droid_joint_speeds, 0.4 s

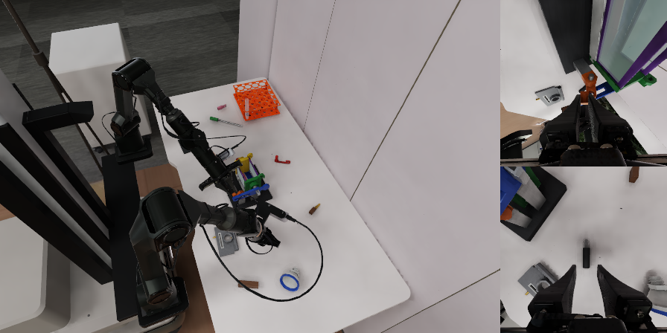R joints 6 99 -42 27 21 -54, 318 -228 56, 27 21 -94, 61 -79 0, 36. L joints -51 109 -57 -99 4 -34, 285 -64 100, 37 -57 -74, 90 1 44, 13. Camera 134 -627 959, 22 58 -78, 93 -36 0

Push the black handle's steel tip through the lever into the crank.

[0.03, 0.18, -0.02, 0.19, -0.15, -0.17, 0.64, 0.00, 0.00, 0.00, 0.00, 0.00, 0.00, 1.00]
